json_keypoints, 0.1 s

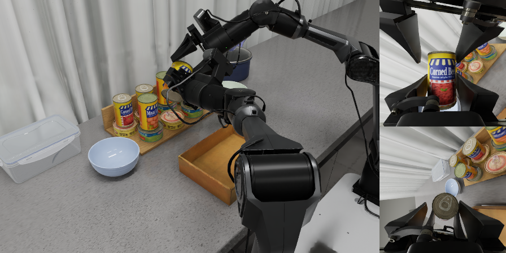R 422 49 262, 49 68 -55, -12 -57 -81, 68. L 409 85 232, 97 -16 -19, -25 -60 -76, 53. Camera -145 590 623, 58 -58 -57, -71 -71 0
{"right": {"points": [363.8, -32.8, 327.9, 427.5, 73.7, 297.6, 416.7, 23.6, 226.2]}, "left": {"points": [293.2, 103.8, 255.7, 400.2, 62.9, 204.5, 418.6, 107.0, 260.3]}}

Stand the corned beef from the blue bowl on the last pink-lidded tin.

{"right": {"points": [367.2, -28.2, 320.3, 431.9, 77.8, 289.4, 419.6, 27.2, 217.5]}, "left": {"points": [293.2, 103.7, 255.8, 405.3, 75.1, 220.2, 413.5, 94.8, 245.0]}}
